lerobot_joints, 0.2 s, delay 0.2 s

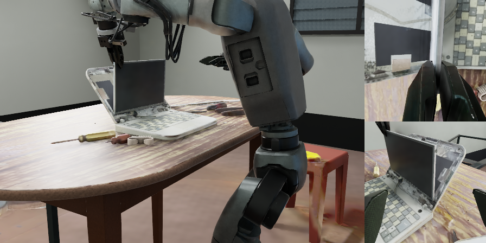R joints 7 -38 -34 -5 44 4 74, 232 -238 176, 68 73 -5, 73 -68 -1, 81. L joints -108 46 -76 27 -28 35 -80, 351 66 183, 2 -38 -93, -100 6 -5, 5. Camera -323 907 253, 48 -85 -21, -87 -49 0
{"right_j1.pos": 6.8, "right_j2.pos": -38.1, "right_j3.pos": -34.2, "right_j4.pos": -5.0, "right_j5.pos": 43.8, "right_j6.pos": 3.7, "right_j7.pos": 74.0, "right_grip.pos": 99, "left_j1.pos": -107.7, "left_j2.pos": 46.3, "left_j3.pos": -75.9, "left_j4.pos": 27.2, "left_j5.pos": -27.9, "left_j6.pos": 34.5, "left_j7.pos": -80.2, "left_grip.pos": 6}

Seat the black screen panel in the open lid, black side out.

{"right_j1.pos": 6.8, "right_j2.pos": -38.1, "right_j3.pos": -34.2, "right_j4.pos": -5.0, "right_j5.pos": 43.8, "right_j6.pos": 3.7, "right_j7.pos": 74.0, "right_grip.pos": 100, "left_j1.pos": -107.6, "left_j2.pos": 46.7, "left_j3.pos": -77.2, "left_j4.pos": 27.7, "left_j5.pos": -29.4, "left_j6.pos": 33.8, "left_j7.pos": -79.5, "left_grip.pos": 0}
